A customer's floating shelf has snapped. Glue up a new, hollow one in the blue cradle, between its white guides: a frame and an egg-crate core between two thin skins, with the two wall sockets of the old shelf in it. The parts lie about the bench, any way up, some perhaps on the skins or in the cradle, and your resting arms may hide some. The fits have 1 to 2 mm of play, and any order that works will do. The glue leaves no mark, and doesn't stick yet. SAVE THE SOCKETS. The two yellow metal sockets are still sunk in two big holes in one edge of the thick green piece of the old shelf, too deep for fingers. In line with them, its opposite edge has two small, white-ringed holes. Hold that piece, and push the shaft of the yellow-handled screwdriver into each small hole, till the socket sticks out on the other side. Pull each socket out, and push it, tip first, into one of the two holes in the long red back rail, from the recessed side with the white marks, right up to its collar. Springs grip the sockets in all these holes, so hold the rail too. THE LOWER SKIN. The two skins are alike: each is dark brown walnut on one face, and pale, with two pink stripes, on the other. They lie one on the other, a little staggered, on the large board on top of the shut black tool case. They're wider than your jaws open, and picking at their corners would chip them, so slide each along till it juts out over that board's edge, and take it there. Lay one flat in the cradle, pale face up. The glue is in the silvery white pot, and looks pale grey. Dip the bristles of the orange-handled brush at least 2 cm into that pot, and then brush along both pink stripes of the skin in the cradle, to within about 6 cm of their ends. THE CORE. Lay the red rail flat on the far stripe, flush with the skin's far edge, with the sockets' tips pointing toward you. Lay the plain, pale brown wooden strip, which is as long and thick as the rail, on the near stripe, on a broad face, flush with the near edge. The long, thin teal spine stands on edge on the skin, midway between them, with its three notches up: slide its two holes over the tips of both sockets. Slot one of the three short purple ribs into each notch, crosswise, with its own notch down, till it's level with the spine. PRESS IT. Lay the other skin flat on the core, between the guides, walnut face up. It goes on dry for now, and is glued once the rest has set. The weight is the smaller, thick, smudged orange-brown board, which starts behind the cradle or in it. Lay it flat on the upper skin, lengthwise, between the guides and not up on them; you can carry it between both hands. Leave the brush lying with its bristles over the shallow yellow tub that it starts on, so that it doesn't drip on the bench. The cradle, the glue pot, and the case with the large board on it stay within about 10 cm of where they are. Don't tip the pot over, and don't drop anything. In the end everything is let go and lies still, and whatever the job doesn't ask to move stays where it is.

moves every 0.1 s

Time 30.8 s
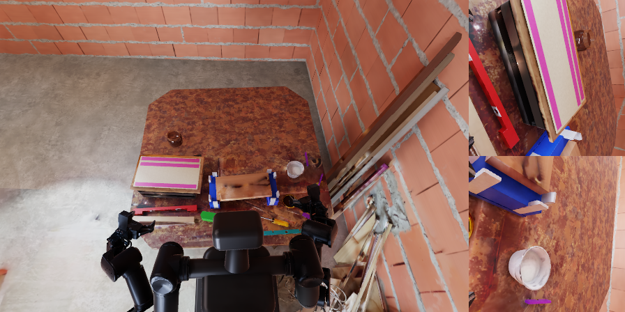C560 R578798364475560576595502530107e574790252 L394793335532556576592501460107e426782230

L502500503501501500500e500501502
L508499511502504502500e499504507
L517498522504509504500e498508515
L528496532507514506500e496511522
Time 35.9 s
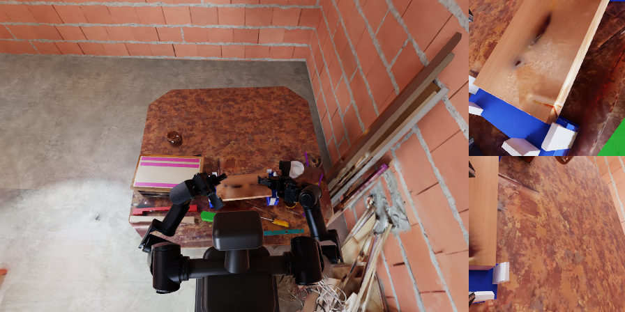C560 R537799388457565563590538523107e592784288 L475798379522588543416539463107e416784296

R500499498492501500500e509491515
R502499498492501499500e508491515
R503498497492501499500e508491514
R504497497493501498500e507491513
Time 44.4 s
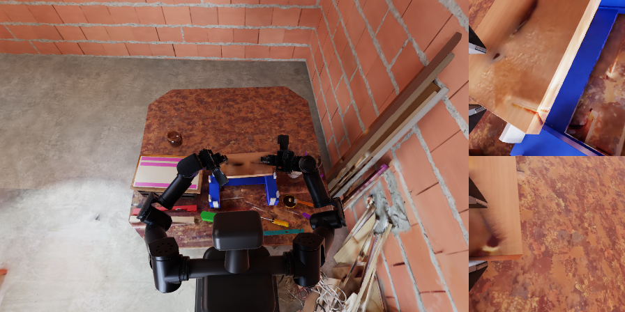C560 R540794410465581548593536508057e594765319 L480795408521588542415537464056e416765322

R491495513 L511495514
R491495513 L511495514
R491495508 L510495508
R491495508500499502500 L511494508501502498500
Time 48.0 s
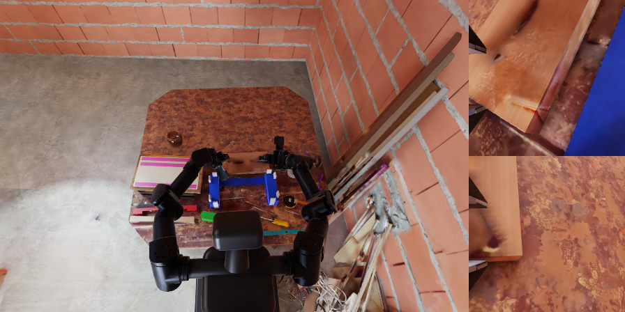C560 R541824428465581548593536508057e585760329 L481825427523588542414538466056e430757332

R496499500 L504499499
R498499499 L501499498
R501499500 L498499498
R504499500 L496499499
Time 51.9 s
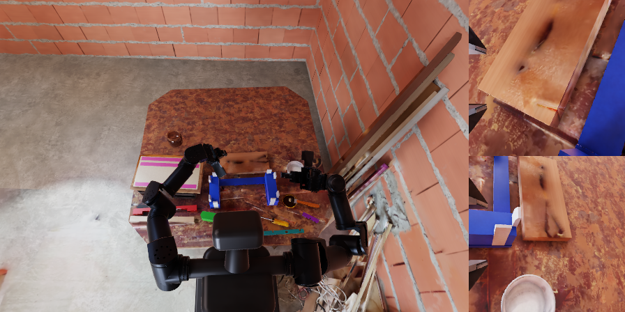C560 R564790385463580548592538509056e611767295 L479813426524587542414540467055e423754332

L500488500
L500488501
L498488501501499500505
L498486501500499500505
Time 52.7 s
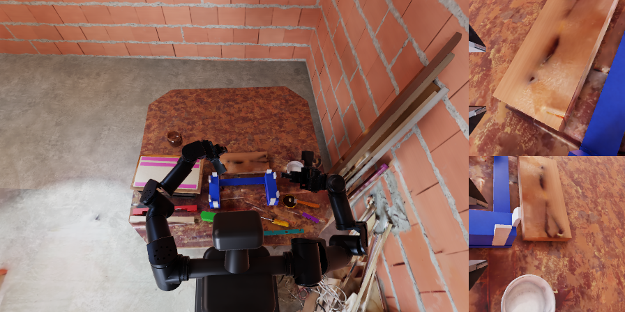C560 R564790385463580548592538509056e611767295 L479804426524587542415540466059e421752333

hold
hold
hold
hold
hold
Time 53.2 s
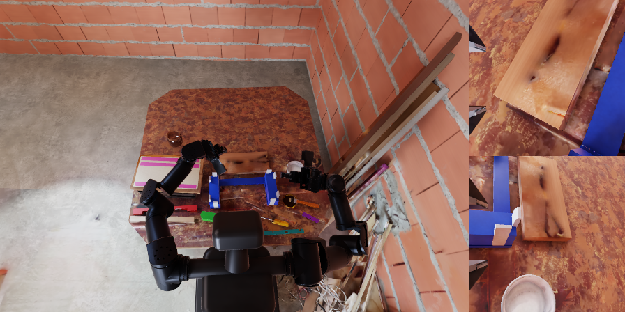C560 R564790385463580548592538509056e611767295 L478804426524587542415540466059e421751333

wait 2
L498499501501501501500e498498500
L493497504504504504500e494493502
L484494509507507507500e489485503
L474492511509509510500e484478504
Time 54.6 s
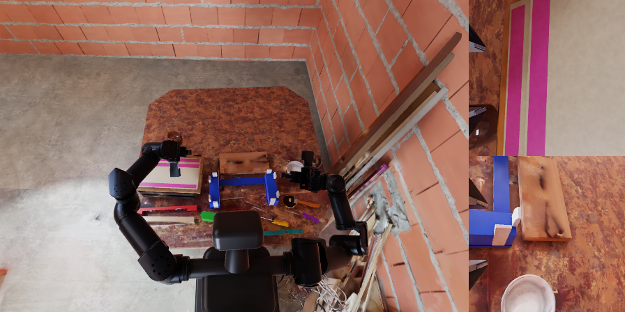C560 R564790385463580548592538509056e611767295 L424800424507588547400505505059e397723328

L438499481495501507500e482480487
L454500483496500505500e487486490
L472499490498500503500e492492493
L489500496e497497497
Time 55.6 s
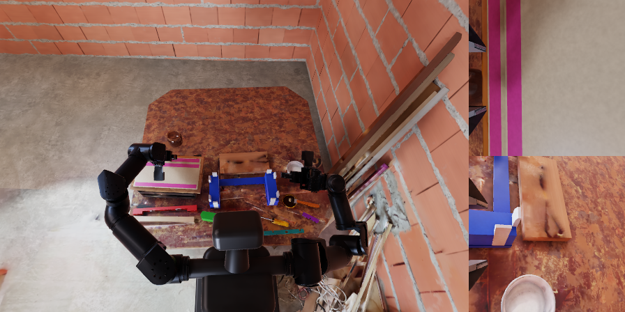C560 R564790385463580548592538509056e611767295 L408801418502590543400500505059e392718324

L500512499
L501512498
L501513499
L501511499
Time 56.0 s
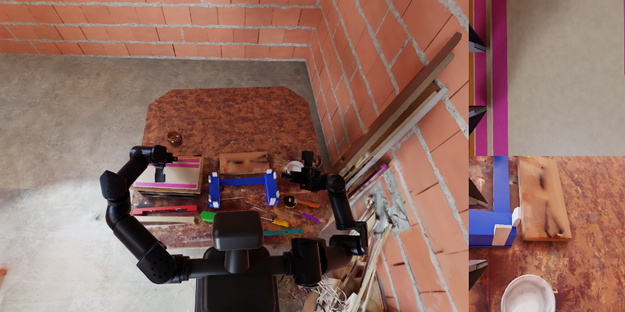C560 R564790385463580548592538509056e611767295 L408806418502590543400500505059e392720324

L501506499
hold
L500501494
L499501488
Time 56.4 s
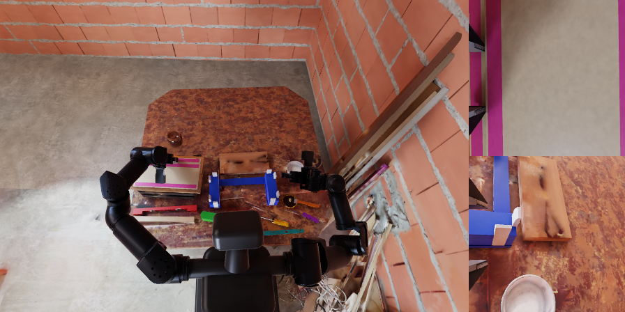C560 R564790385463580548592538509056e611767295 L408807416502590543400499505059e392720323

L498501485
L499501488
L499501488
L499501486
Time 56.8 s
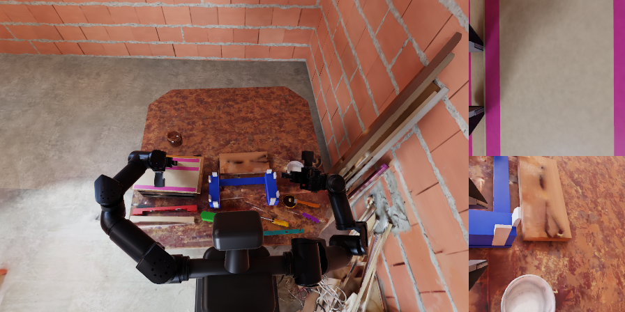C560 R564790385463580548592538509056e611767295 L408807411502590543400499506059e388720319

L499501486
L499501487
L499501490
L499501491
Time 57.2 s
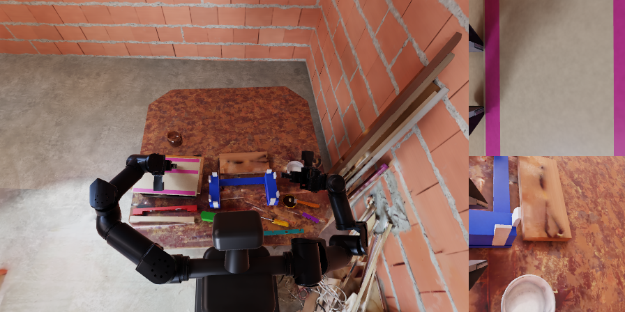C560 R564790385463580548592538509056e611767295 L408807407502590543400499506059e384720315

L499501490
L499501490
L499501491
L500501492
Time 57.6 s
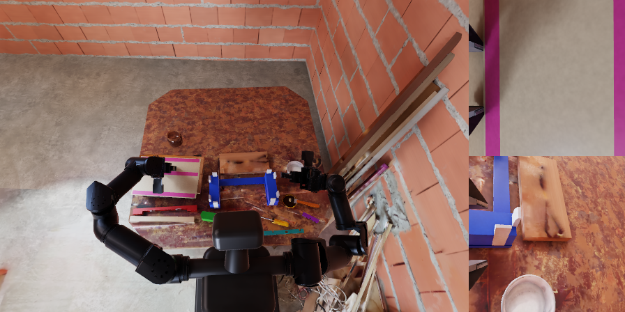C560 R564790385463580548592538509056e611767295 L407807404502590543400499506059e382720313

L500501494
L500496498
L500490500
L499486501
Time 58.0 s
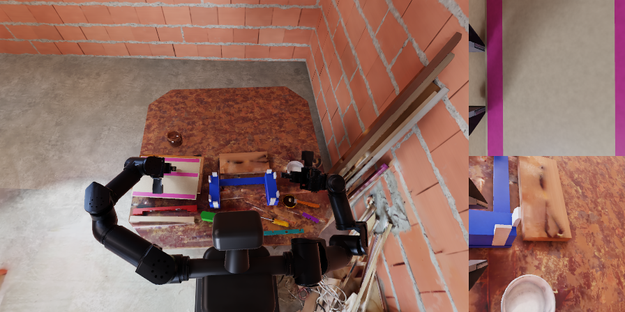C560 R564790385463580548592538509056e611767295 L408804403502591542400499506059e382719312

L499485502
L500491501
L500496501
hold
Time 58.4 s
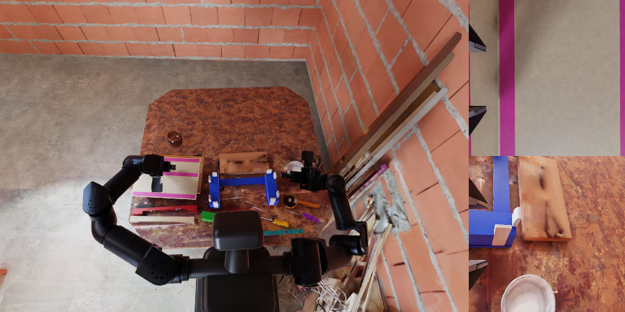C560 R564790385463580548592538509056e611767295 L408801403502590543400499506059e381718311

hold
L500498496499499496495
L500495493499499492495
L498492491500498488491
L498491489500498486494
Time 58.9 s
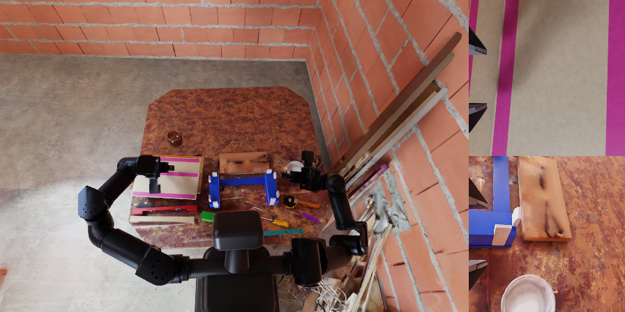C560 R564790385463580548592538509056e611767295 L408799400514590542401513504052e379718307

L497494492500498491500
L498495492499498490494
L500493490499498486494
L495495492499498490500
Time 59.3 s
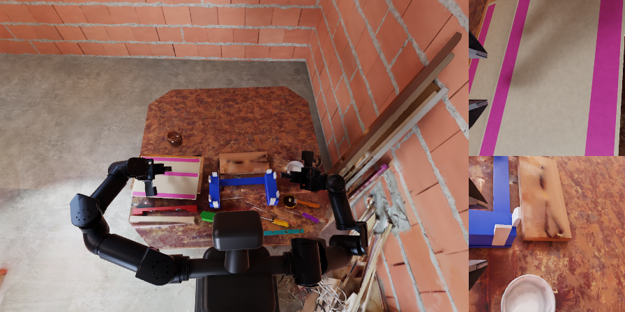C560 R564790385463580548592538509056e611767295 L408797396527586542404529502046e376719302

L496496491499498489493
L498495489499497484494
L495498492499497490500
L496498491499498490493
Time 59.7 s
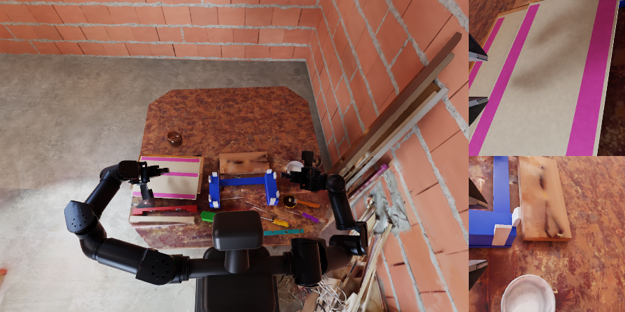C560 R564790385463580548592538509056e611767295 L408795393541580543411546499039e374720297

L499495488499498484494
L494499492498497491500
L495500492498497491500
L500496489499497484500
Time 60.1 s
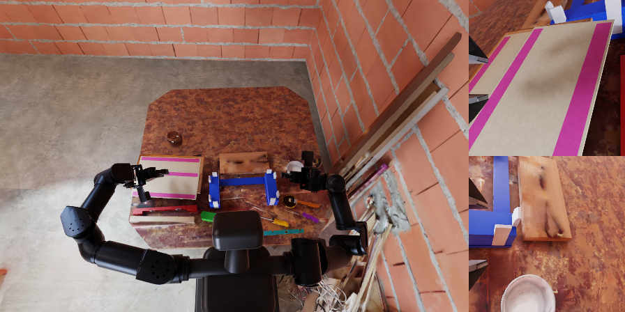C560 R564790385463580548592538509056e611767295 L408792389555571544422562497035e372721294

L494498485498496483500
L494500485497496483500
L495499485497495483500
L494500485497495483500
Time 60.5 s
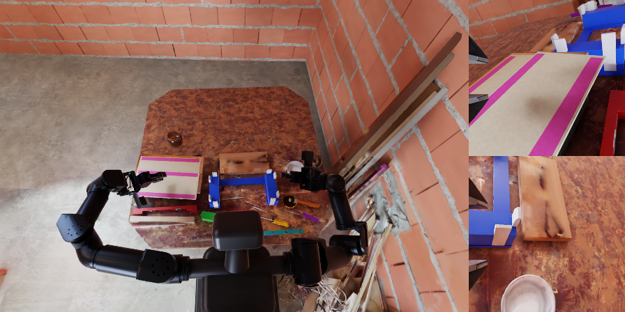C560 R564790385463580548592538509056e611767295 L407790384569555547442581492035e371723289

L494501484497496483500
L495502485497495484500
L496503490497497491500
L495503489497497491500
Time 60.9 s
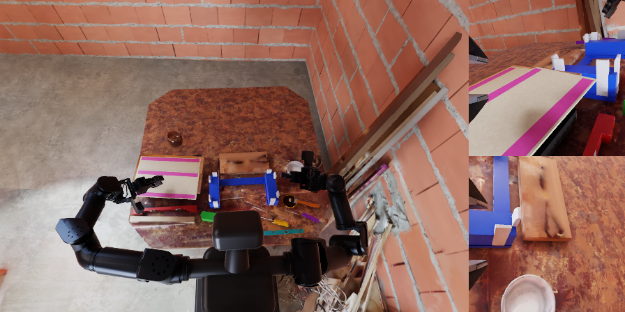C560 R564790385463580548592538509056e611767295 L406789379577541549460591487035e371724287

L497499488498496486500
L496503489498497490500
L496504489497497491500
L497500487497495487500
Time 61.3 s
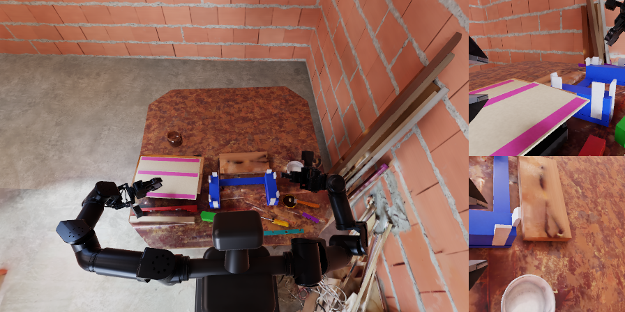C560 R564790385463580548592538509056e611767295 L405788375580527553477596485035e370726286

L496504488497496490500
L495505487497496491500
L497502487498495489500
L496504486497496490500
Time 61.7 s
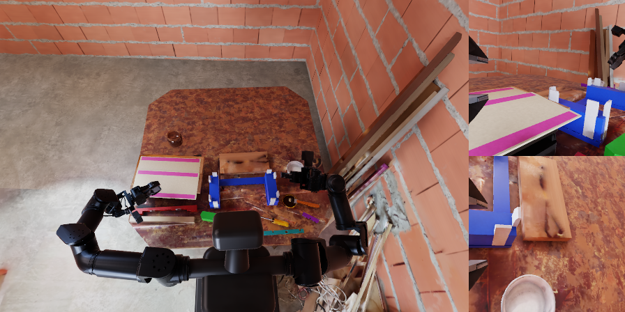C560 R564790385463580548592538509056e611767295 L404788370580516557494598481035e370727283

L496504487497496491500
L496503486498495490500
L496505484498494490500
L497505490498496494500
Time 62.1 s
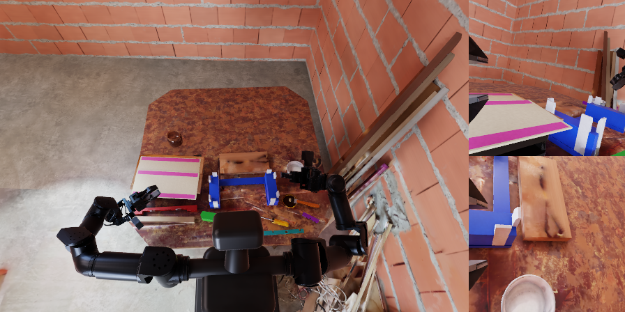C560 R564790385463580548592538509056e611767295 L403789365578506562509598480035e369728280

L497505490498496496500
L497504489499494495500
L496507485499493494500
L497507484499494494500
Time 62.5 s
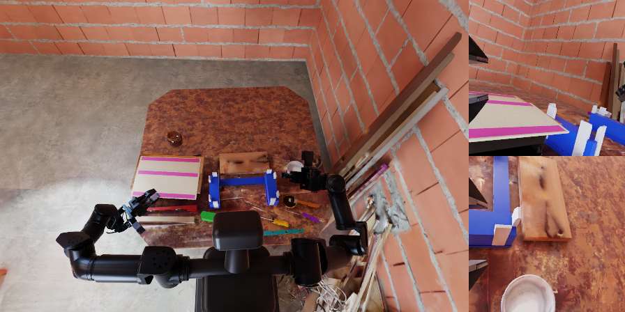C560 R564790385463580548592538509056e611767295 L402790361573500569518596481035e369728276

L498506489499496497500
L498507492500495500500
L497509491502493502500
L497511488501493502500
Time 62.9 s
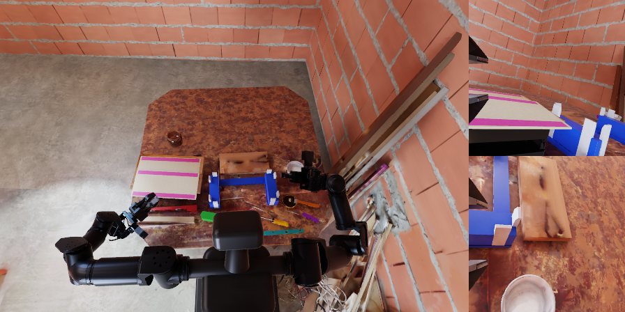C560 R564790385463580548592538509056e611767295 L401793358567499574519597484035e369727272

L498510489501494502500
L498508491501495502500
L499509494502496503500
L500510498503496505500
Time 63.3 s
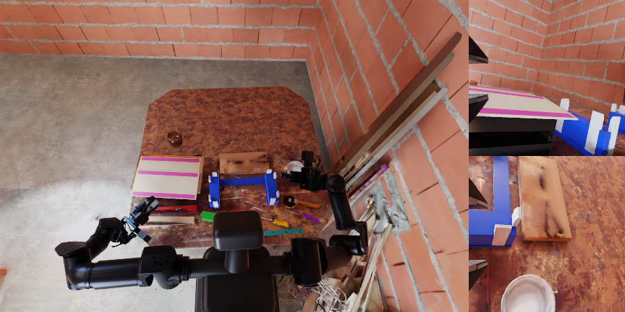C560 R564790385463580548592538509056e611767295 L400796355561499579516598488035e368727268

L501510498502497505500
L501509497502497504500
L500508498502497504500
L501507498501498504500
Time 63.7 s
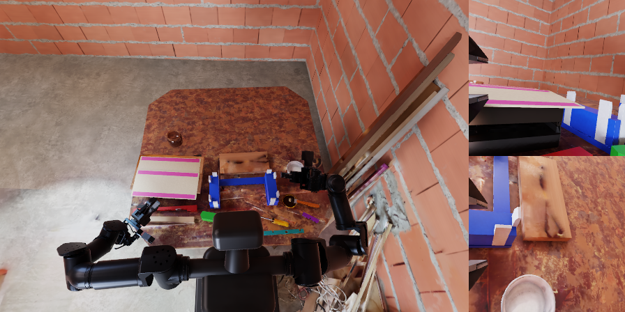C560 R564790385463580548592538509056e611767295 L401799355558501582510599492035e368727268

L500506499501498504500
L500506500501499503500
L501506501501499502500
L502505501
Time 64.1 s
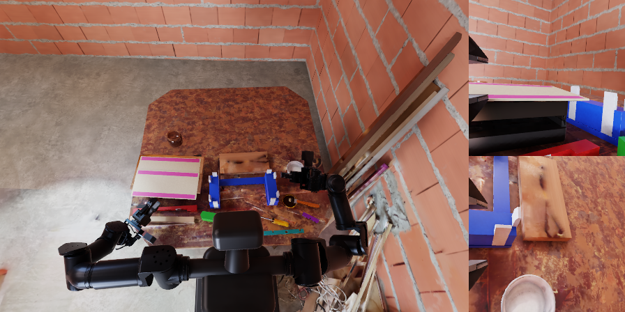C560 R564790385463580548592538509056e611767295 L400801356556501583506600494035e368727268

L502505501500499502500
L501505501501499502500
L501504501501500502500
L502505501
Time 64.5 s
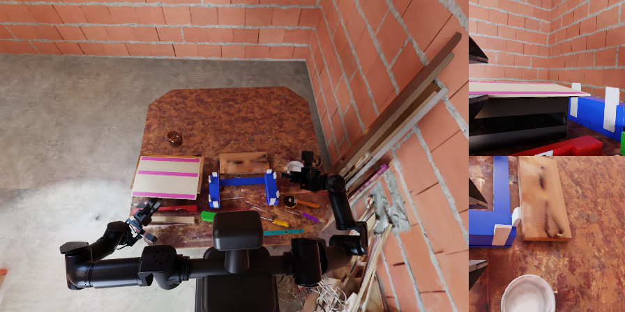C560 R564790385463580548592538509056e611767295 L401802356556502583504600495035e368727269

L501504502501499502500
L501505501
L502505500501499502500
L501505501
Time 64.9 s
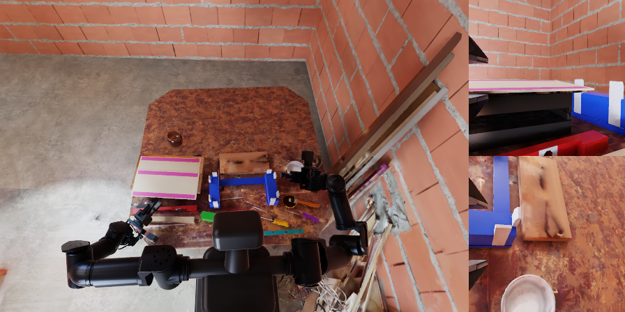C560 R564790385463580548592538509056e611767295 L401804357554502584501600497035e369728269

L502504501500500502500
L501503501
L501502500
hold
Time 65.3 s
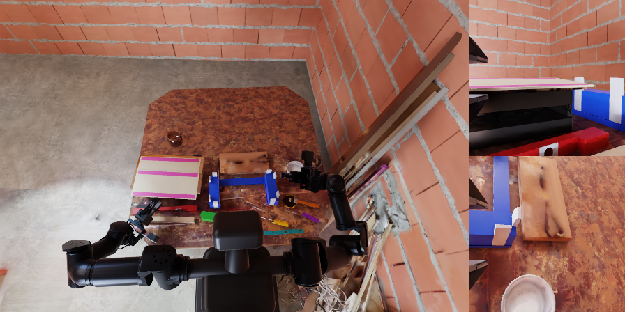C560 R564790385463580548592538509056e611767295 L401805357554503584500600497035e369728270

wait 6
L503500505
L506501510
L508500513500501500500
L507499513
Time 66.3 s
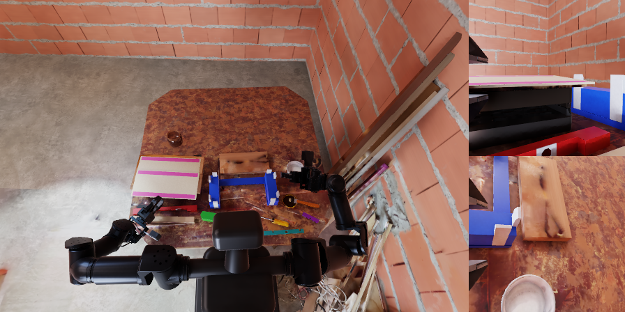C560 R564790385463580548592538509056e611767295 L404805361555504584499600496035e369729273

L506498512
L506499510
L505499510
L505499509
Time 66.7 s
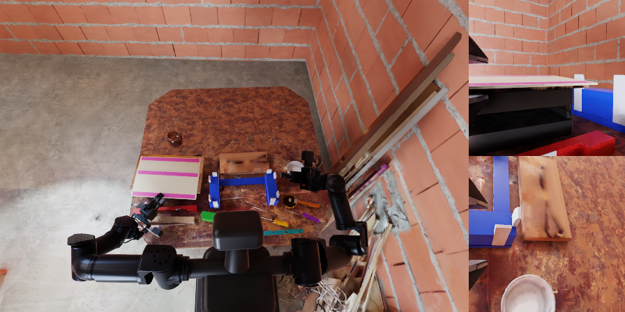C560 R564790385463580548592538509056e611767295 L406806364555504583499600496035e369730275

L505498508
L503498506
L502498504501500499465
L500499502500500499465
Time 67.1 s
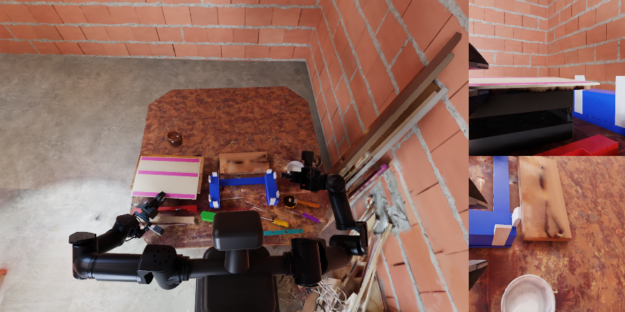C560 R564790385463580548592538509056e611767295 L407805366555503583500600497022e369730277

L500500501500500500478
hold
hold
hold
L500494501
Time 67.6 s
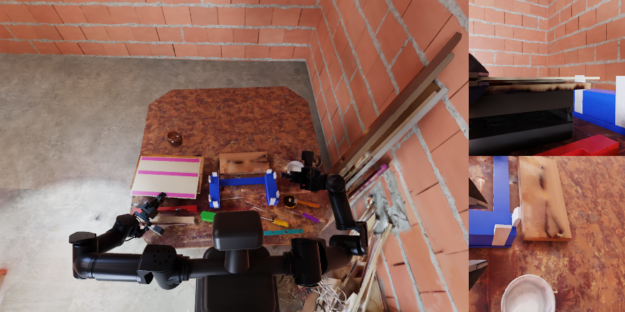C560 R564790385463580548592538509056e611767295 L407805366555503583500600496004e369730276

L500488501
L499484500
L499483501
L500484501
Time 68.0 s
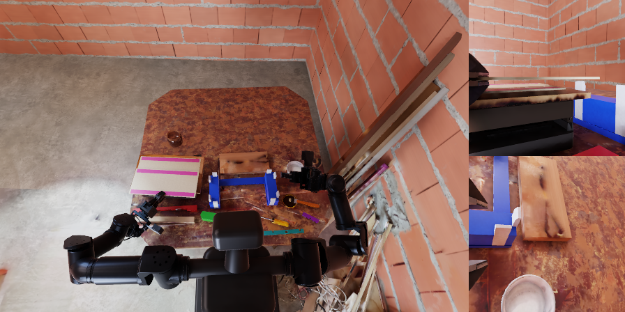C560 R564790385463580548592538509056e611767295 L407800366555504583499600496003e369728273

L500489501
L500495500
hold
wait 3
L502497503501500499497e500500501
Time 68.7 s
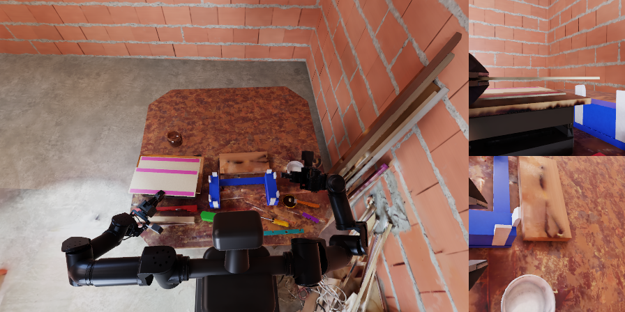C560 R564790385463580548592538509056e611767295 L407798366555503584500600497003e369728272

L509492510503499497497e501502506
L519485520505497495497e502504512
L528479526507496493497e503506518
L535475529508495492497e504507523
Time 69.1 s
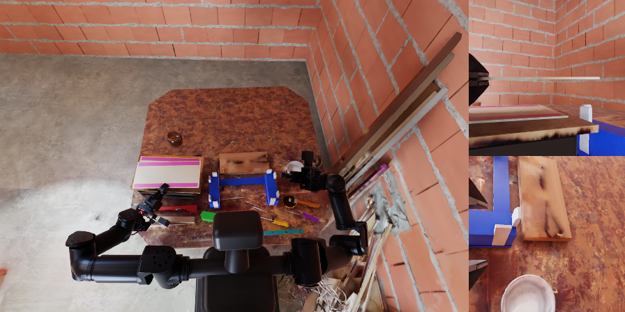C560 R564790385463580548592538509056e611767295 L414792375549492587507600505003e369729277

L541473530508493491497e506509527
L546473527507493489497e508510531
L549475522505493489497e511511533
L550479517503493490497e513511534
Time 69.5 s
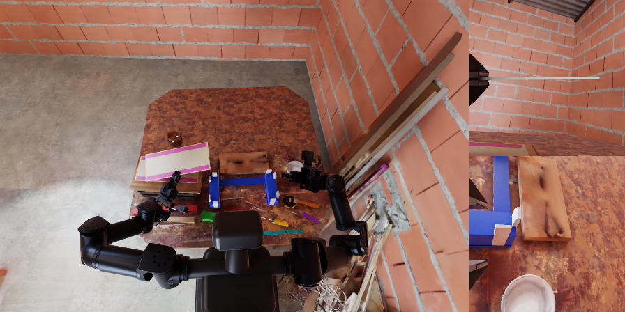C560 R564790385463580548592538509056e611767295 L430781387535477591519597517003e372733289

L552483509501494491497e515511534
L553488502498495494497e517511533
L553492494496496496497e518510532
L551494488495498497497e519510530
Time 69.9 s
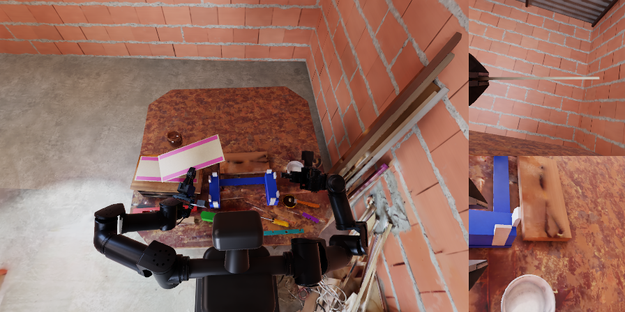C560 R564790385463580548592538509056e611767295 L449777388525478594525596516003e379737302

L548496483494500499497e519509527
L543497481495501501497e519507524
L538498480495502502497e518507521
L531498481496503502497e515505516
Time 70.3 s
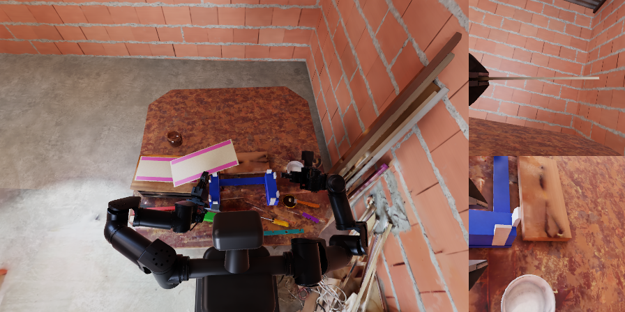C560 R564790385463580548592538509056e611767295 L465776382526486596524597508003e385740312

L523498485498503502497e511504511
L513499491e507502507
L506500496e503501503
L502500499
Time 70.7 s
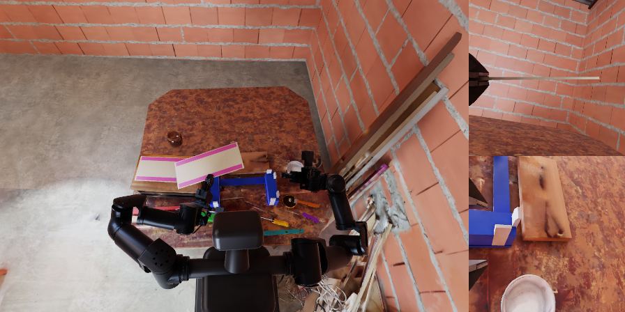C560 R564790385463580548592538509056e611767295 L470776379528488595522597506003e388741315

hold
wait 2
L506504499499501501497e504502504
L520515496496502503497e516507513
L537528492494504506497e532515524
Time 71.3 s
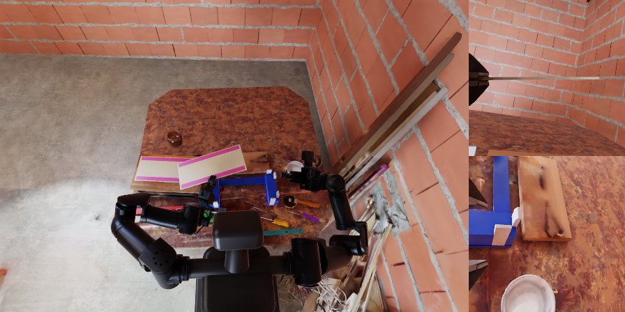C560 R564790385463580548592538509056e611767295 L475780378530492595519598502003e393743318

L554534485493506508497e547521530
L564536478493508509497e557523529
L568531471494510508497e561523524
L563526469495509508497e558520517
